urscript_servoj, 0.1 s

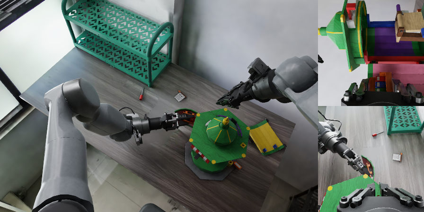R joints 50 79 -96 68 85 -29 -44, 567 134 323, 3 50 -86, 100 -6 0, 12. L joints 166 45 -59 -69 8 -8 -75, 547 210 156, 65 -76 2, 2 -1 -100, 44. Camera 62 53 1073, 43 28 -86, 54 -84 0
servoj([0.8793, 1.3820, -1.6736, 1.1926, 1.4754, -0.5021, -0.7709]) # right
rq_move(222) # right
servoj([2.8943, 0.7884, -1.0325, -1.2081, 0.1463, -0.1377, -1.3067]) # left
rq_move(130) # left

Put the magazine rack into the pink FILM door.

rq_move(221) # right
servoj([2.9135, 0.8011, -1.0383, -1.1837, 0.1407, -0.1417, -1.3140]) # left
rq_move(255) # left
